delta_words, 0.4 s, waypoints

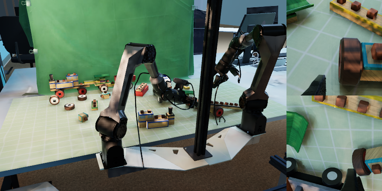R 349 366 1129, -41 89 18, 20 28 -94, 57. L 230 453 1088, 67 45 59, 67 -2 -74, 96. Camera 499, 0 36 93, 100 0 0

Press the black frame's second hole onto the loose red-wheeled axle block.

R right 39 down 33 near 39 tipnear 5 ccw 3 tipright 13 open 1 L up 1 near 1 tipaway 0 open 1
